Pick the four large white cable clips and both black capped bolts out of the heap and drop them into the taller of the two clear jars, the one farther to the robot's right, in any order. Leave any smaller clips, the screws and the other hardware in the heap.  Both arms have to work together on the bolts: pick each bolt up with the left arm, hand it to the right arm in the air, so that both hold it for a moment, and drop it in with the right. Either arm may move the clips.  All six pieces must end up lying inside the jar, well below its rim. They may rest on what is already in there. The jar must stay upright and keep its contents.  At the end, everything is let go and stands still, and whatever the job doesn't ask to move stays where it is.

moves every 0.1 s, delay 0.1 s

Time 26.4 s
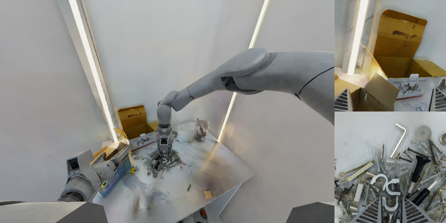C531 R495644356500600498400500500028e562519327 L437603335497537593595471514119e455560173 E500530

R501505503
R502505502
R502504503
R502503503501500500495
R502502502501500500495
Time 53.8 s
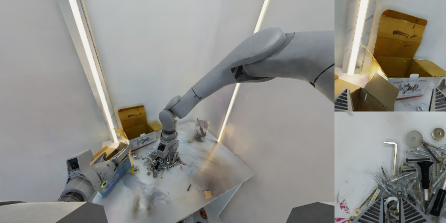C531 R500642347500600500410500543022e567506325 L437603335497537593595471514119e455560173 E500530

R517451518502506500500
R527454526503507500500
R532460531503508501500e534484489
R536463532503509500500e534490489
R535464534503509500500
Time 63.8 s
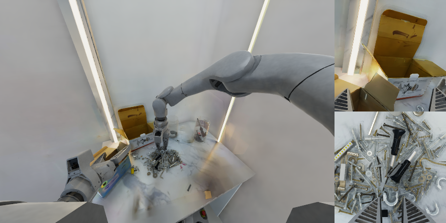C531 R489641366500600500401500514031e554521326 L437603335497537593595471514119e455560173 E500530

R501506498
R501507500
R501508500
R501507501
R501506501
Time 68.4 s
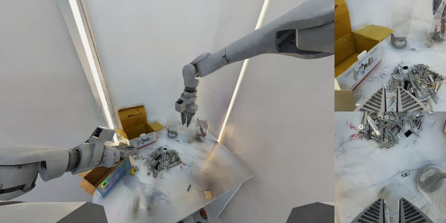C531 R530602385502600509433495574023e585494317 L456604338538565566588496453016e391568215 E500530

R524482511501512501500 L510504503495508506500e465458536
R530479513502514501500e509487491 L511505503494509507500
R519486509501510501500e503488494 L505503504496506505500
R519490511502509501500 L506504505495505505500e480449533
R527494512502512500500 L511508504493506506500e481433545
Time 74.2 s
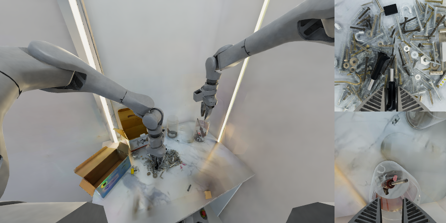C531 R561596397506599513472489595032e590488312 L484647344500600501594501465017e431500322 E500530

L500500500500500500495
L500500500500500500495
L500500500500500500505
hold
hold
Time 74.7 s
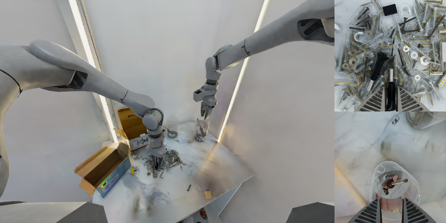C531 R561596397506599513472489595032e590488312 L484647344500600501594501465016e432499322 E500530

L500501500500500500514
L500501500500500500506
hold
hold
hold
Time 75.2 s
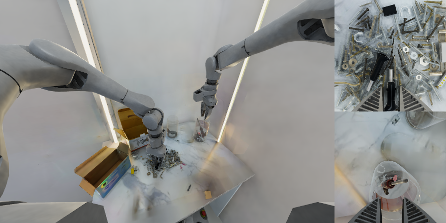C531 R561596397506599513472489595032e590488312 L484647344500600501594500465022e432499322 E500530

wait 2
L500500501
L500499502
L500499502500500500495
L500500501500500500495
L500500500500500500490
L501500500500501500491
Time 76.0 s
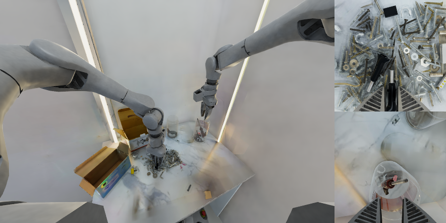C531 R561596397506599513472489595032e590488312 L484647345500600501594501465015e432499322 E500530

L501500501500500500492
L500500500500500500495
L500500500500500500495
L500500500500500500505
hold
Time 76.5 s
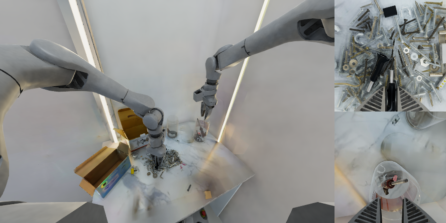C531 R561596397506599513472489595032e590488312 L484647344500600501594501465015e432498321 E500530

hold
hold
L501486501503502498500
L501472501507505497500
L507464506512507495500
L513463509515508494500
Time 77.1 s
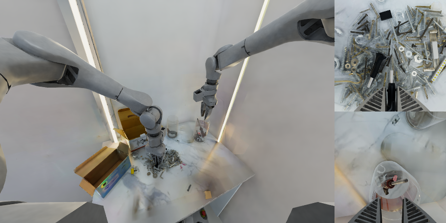C531 R561596397506599513472489595032e590488312 L485639344504600509591500459015e427494319 E500530

L510475507510505495500
R496499495499504502500 L515481507511505495500
R492498490498509503500 L523482510514507494500
R488497484497514504500 L528481509516509493500
R486497480496517506500 L528482509516509493500
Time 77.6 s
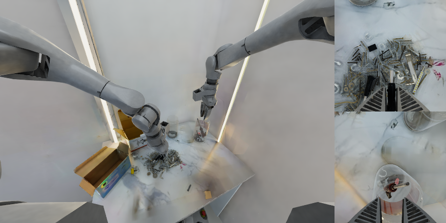C531 R558596393503599510483491598032e590487311 L495628349517593531585503447015e420489314 E500530

R485498478496518506500 L527484507515508492500e498501500
R486498479497518506500 L526486507515508491500e499505502
R486498479497518506500 L527486507516508491500
R487499479496518506500 L526487506515508491500
R487501478496518506500 L523491504514507491500
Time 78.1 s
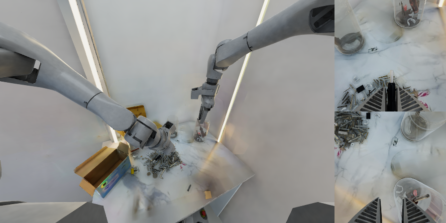C531 R550595382493600504516497599032e592485310 L509620354536577552576508436015e418494315 E500530

R487502478496518506500 L521492505514506490500
R487502478496518506500 L521493503514506490500
R487503478496518506500 L520494502514506490500
R488504477496518506500 L519496503514507490500
R488504477496517506500e517511496 L519498504514507490500
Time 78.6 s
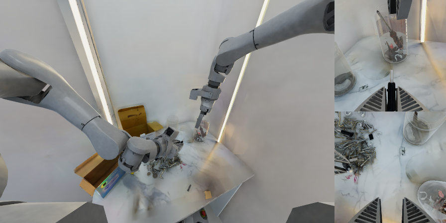C531 R542596372482598501546507588032e596486308 L520614357555552565570514430014e416509318 E500530

R489503479496516505500e517512496 L516498504512505491500
R493506479495514505500 L513501502510504493500e489540498
R495506483496511504500 L511501501508504494500e485537494
R497504490498506502500 L501507500503502497500
R497503492498505501500 L502505500503501498500
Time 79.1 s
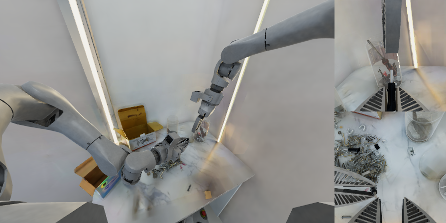C531 R537598365475597501563515576032e602489305 L527612358566533568566518427014e413525318 E500530

R496502491498505502500 L506499502505502497500
R497502491499505502500 L506499501504502497500e489521492
R498501493499505501500 L505500501503502497500e485521490
R497501495499504501500 L500506500502501498500
R498501495499503502500 L502504500503501499500
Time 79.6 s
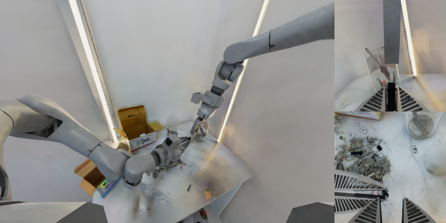C531 R535598361473596501569519570032e604489304 L529611359569525568565520427014e410533316 E500530

R497501494499504502500 L504500500503502498500
R497501495499504501500 L505499500503502498500e490516491
R498500498 L503500500e490513491
L496509498
L499505498
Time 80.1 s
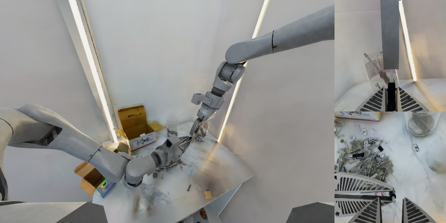C531 R534599360471596501572520567032e605489303 L531610360571520567564522426014e408537314 E500530

L500502499
L500502499
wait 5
R499505500
R498509500
R498512500
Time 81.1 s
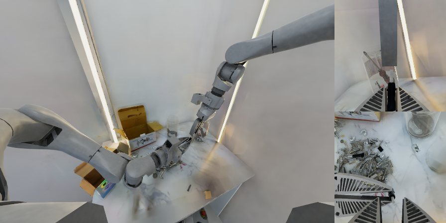C531 R534599360471596502572520567032e605490303 L531611360571520567564522426014e408538314 E500530

R499509498
R500508498
R499508499
R499509499
R499508499
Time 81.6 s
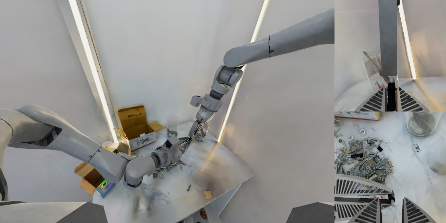C531 R533602360471596502571520567032e605491304 L531611360571520567564522426014e408538314 E500530

R499508499
R500508499
R500506499500500500468
R501504499500500500468
R501502499500500500486
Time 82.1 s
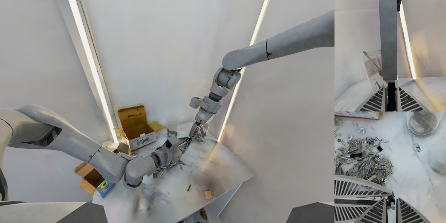C531 R533604360471596502571520567004e605492305 L531611360571520567564522426014e408538314 E500530

R501502499
R501502499
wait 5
L500499501500500500514
L500499501500500500505
hold
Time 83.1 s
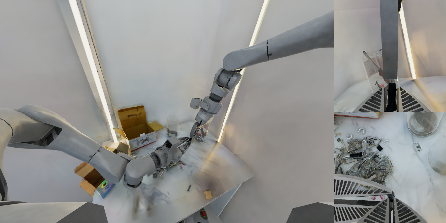C531 R533605360471596502571520567004e605492304 L531611359571521567563522426022e408537314 E500530

hold
hold
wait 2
L489498491496499502500
L479496482493498504500
R506490510501500498496 L473498486489497508500
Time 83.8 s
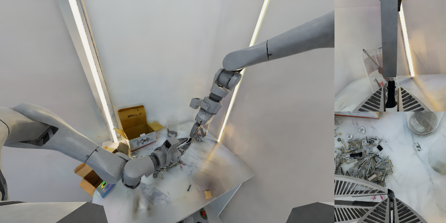C531 R533605360471596502571520567004e604491305 L527611355570526566564520425019e404533312 E500530

R512481518502499495496 L473501493485497511500e469465477
R514474524503499493496 L479499500488497510500e475469480
R515472524503499493496 L481501502490497508500
R515472524503499493496 L485504501490498507500
R509481516502499496496 L491499503495499505500
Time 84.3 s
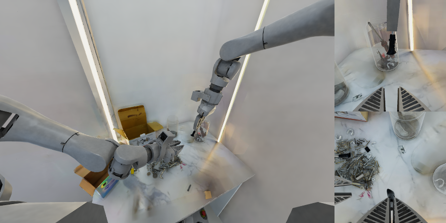C531 R541595369481598505572511568004e598487307 L517614353561552560565512425019e396520305 E500530

R508481516502499495496 L491500503495499505500
R512477520502499494496 L488505500491498506500
R514472525502499493496 L487503501490498507500
R509481516502500496496e480483501 L492500502495500505500
R510489518502500495496e480486501 L491502502495500505500
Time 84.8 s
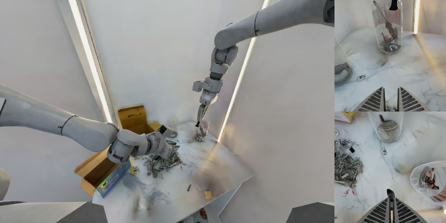C531 R548586378490599507573502569004e591483309 L512615353554564554566508425019e396510304 E500530

R513487526503499494496 L486507500491498507500
R518488531503498493496 L485506502490498508500
R513496517501499495496 L491502502495500505500
R512502517501500495496 L490503503495500506500
R518504523502500494496e484504508 L486508500492499507500
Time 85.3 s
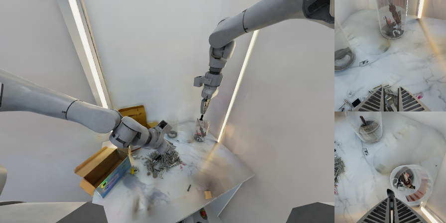C531 R555582389500599511571493570004e583482312 L506618352545577545567504426019e399502305 E500530

R522506528502499493496e482507510 L485508502491499508500e511487506
R511502520502498496496 L490505502494499506500
R501502508 L485510500492498508500
R498501501 L477516499487498512500
R499500501 L473519502486498514500
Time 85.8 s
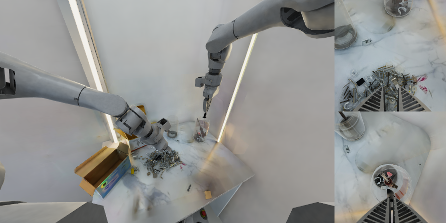C531 R561584396506599513570487570004e579484314 L498623352532589531570500428019e406496308 E500530

L472521502486499515500e532493519
L474521501487499514500
Re494495499 L476522498489499512500
Re494495499 L481518498491499509500
R495497501 L489511497495500505500
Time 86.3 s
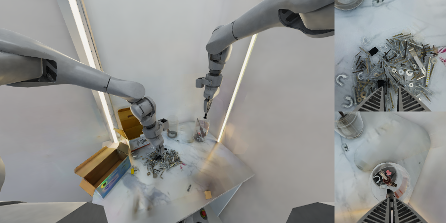C531 R561584396506599513570486570004e578483314 L486632353512598513572501430019e419493315 E500530

R497498500 L491509498496500505500
L490510497495500505500
L490510498495500505500
L491509497495499504500
L493508497496499503500
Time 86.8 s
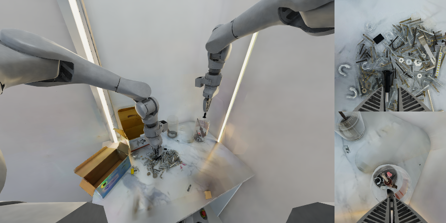C531 R561584396506599513570487570004e578482314 L482635353505600506572501431019e426494318 E500530

L494507497497500503500
L494506497497500503500
L494506497497500503500
L494506498497500503500
L496505497
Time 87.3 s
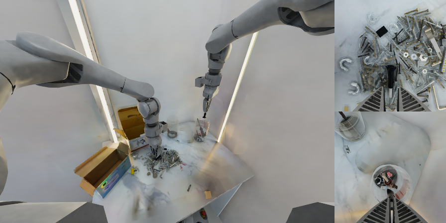C531 R561584396506599513570487570004e578482314 L480638352500600502572501431019e430496320 E500530

L498503497
L499502498
L499502498
L499502498
L499502498
L499502498
hold
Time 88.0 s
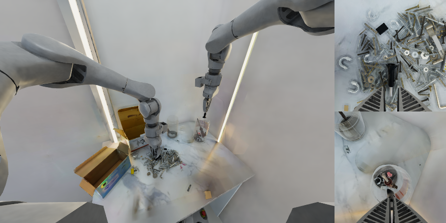C531 R561584396506599513570487570004e578482314 L479638352500600501572501431019e432496321 E500530

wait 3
R500502500500500500505 L500502501
R500504500 L501504502
R501506500 L502505503
R500507499 L502505504
R500508499 L502505504500501500500
R500508499 L503505504
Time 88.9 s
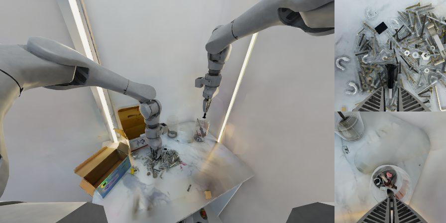C531 R561585397506599513570486570004e578483314 L480641352499600500572501431019e433498321 E500530

R499508499 L503504504
R499508499 L503504504501502500500
R499508499 L502505504
R499508499 L503505503
R499508499 L502504503
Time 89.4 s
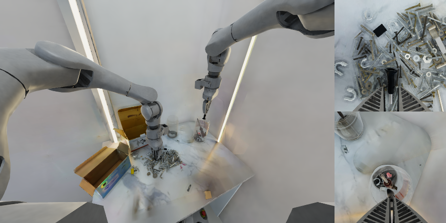C531 R561587397506599513570486570004e578484314 L481643353499600500571501430019e434500322 E500530

R499508499 L502503503
R499509499 L502503504
R499509498 L502503504
R499509498 L501503503
R499509499 L501503503
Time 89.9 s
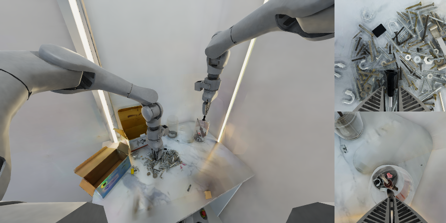C531 R561590397506599513570486570004e579485315 L481645353499600500571501430019e435501323 E500530

R499509499 L501504503
R499508499 L501503503
R499505499499500500529 L501504503
R499503499499500500529 L501505503
R500503499500500500519 L501504502
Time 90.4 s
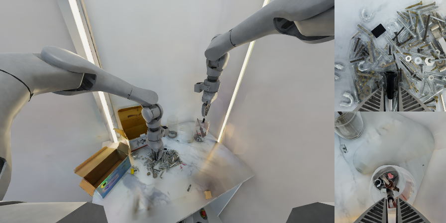C531 R560592397505599513570487570028e579486315 L481647353499600500571501430019e435502323 E500530

R502503499 L500503502
R500502499 L500503502
R500500500 L500500500
hold
hold
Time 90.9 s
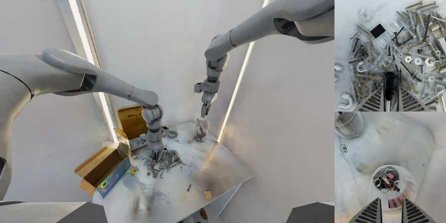C531 R561592397506599513570487570031e579486315 L481647353499600501571501429019e435502323 E500530

L499498501
L499498501
hold
L500499502
L500499502
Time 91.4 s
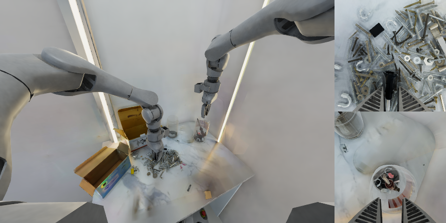C531 R561593396506599513570487570031e579486315 L481647353499600500571501429019e435502323 E500530

L500499502
L500500502
L500501501
L500501501499500500495
L500501501499500500495
L500501499500500500491
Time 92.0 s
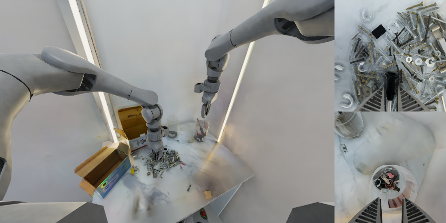C531 R561593396506599513570487570031e579486315 L481647354499600500571501430014e435502323 E500530

L500501499500500500492
L500501500500500500493
L500501500500500500495
L501501499499500500495
L500500499500500500505
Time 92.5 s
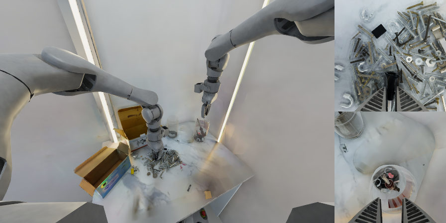C531 R561593396506599513570487570031e579486315 L481647354499600500571501430012e435502323 E500530

hold
hold
hold
hold
hold
L501486501503501497500
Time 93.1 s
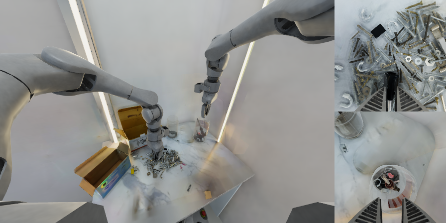C531 R561593396506599513570487570031e579486315 L481647353499600501571501429013e432501322 E500530

L501471501506502494500
L508463506510502491500
L516463508513502489500
L515472507511502491500
L520478507511502490500
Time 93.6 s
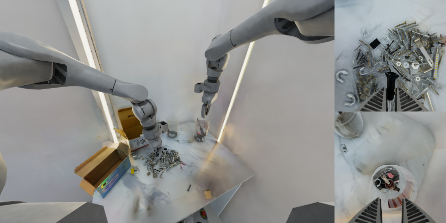C531 R561593396506599513570487570031e579486315 L486633353513598514568502426013e419496316 E500530

L528479508513503489500e468509486
L522485504509501491500e477510491
L520490500508501491500
L527485504513503489500
L520489502509502492500
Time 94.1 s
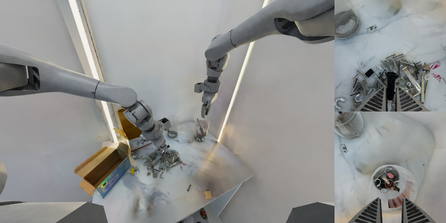C531 R561593396506599513570487570031e579486315 L499625356531589533564506424013e407499310 E500530

L519491500508501491500
L524488504512502489500
R492499491499500503500 L528487501514502486500
R484497481498501505500 L527488501514502486500e479538491
R479497474497501507500 L523491500512501487500e483538492
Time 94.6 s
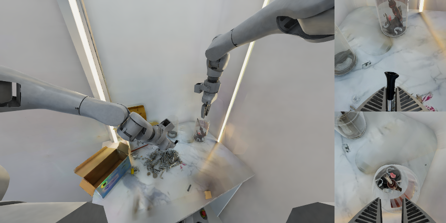C531 R558592393502599512571490570031e581484314 L511618359549572549562511422012e399508307 E500530

R479498471497501508500 L518496498510501489500
R481498473498501508500 L515497498508501491500
R480501474498501508500 L515496500509500491500
R479504472497501508500 L516495501510500491500
R481505474497501508500 L514497499508501491500
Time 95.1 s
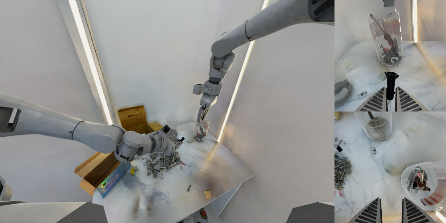C531 R548593379490599507572502569031e589481309 L520614359560553560562516423012e396523305 E500530

R481507474498501508500 L515497499509501491500
R480508473498501508500 L515497500510501491500
R483508475497501507500 L514499499508501492500
R490505485498501504500 L508501499504500495500
R492505488499501504500 L506500499503500496500e501517498
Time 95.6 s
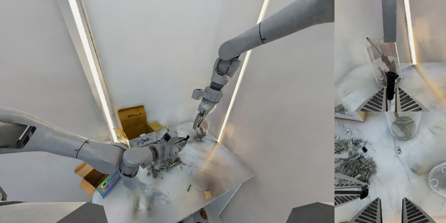C531 R540596368479598504572513568031e596481304 L526612359567535565563519425012e397534306 E500530

R491505487499501504500 L507497501505501496500e501517497
R492505487498501504500 L506500499504500496500
R493504489498500503500e509507498 L506499499503500496500
R495504491e508507499 L505498500503500497500
R496505491499501502500 L504498501503500498500
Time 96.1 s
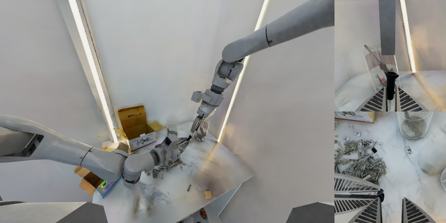C531 R536597363474597503571517568031e599482303 L529611360570526567563520425012e399541306 E500530

R497504492 L503498501502500498500
R496503493499501502500 L503497501502500498500
R497502495 L503497502502500498500
R496502495499500502500 L503497502502500498500
R496502495 L502497501e499508496
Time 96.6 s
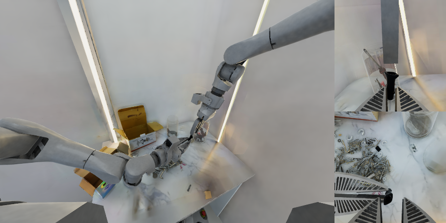C531 R535599361472596502571519567031e601483302 L530611360571522567564521426012e400543306 E500530

R498502497 L501498501e498506496
L499502499
L500501499
hold
hold
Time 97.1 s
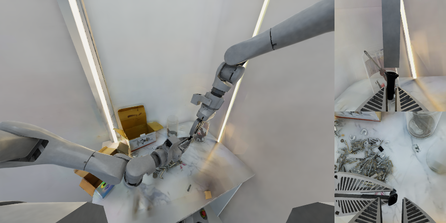C531 R534599360471596502571520568031e602484302 L531611360571522567564521426012e400544305 E500530

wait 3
R498506500
R497510500499500501500
R497512499
R498508499
R499506500
R499506500
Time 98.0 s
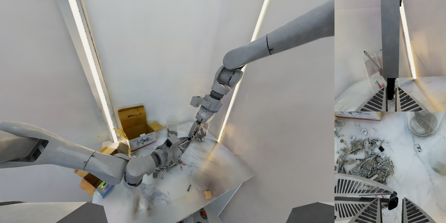C531 R533603360470595501571521567031e602485303 L531610360571522567564521426012e400545305 E500530

R498507500
R498507500
R498507499
R497506499
R498504499
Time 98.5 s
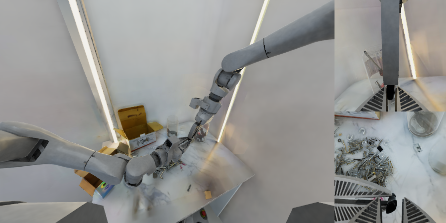C531 R533605360470596502571521567031e601486304 L531610360571521567564521426012e400545305 E500530

R499503499499500500468
R499501499499500500468
R499501499499500500485
R499501498499500500485
R499501498500500500485
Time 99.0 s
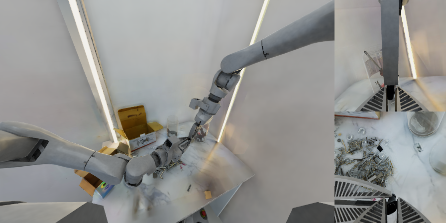C531 R532606360470595501571521567015e601487305 L531611360571522567564521426012e400545305 E500530

hold
hold
hold
hold
L500499500500500499518
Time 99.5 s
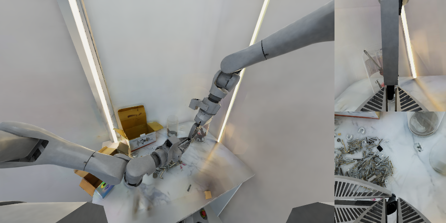C531 R532606360470596501571521567015e601487305 L531611360571522567564521426012e400545305 E500530

L500499500500500499518
R500499500499500500487 L500500501500500500512
R500499501500500500487 L499502501
R500500501500500500487 L499502500
hold
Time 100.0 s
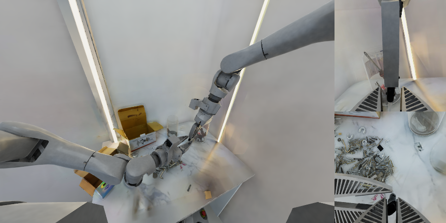C531 R532606360471596500571521567013e601487305 L531610360571521567564521426028e399545305 E500530

hold
L492499493
L484496485
R505492507501499498490 L477493480
R510484514502499496490 L473491478
